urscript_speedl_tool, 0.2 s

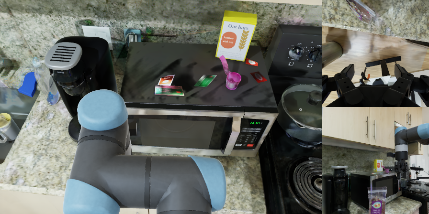R -96 621 259, -1 100 -1, 100 1 4, 75. Camera 920, 0 78 62, 100 0 0

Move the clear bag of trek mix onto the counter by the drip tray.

speedl(in_tool([0.192, -0.033, 0.018, -0.03, 0.00, -1.08]), a=5)
rq_move(54)
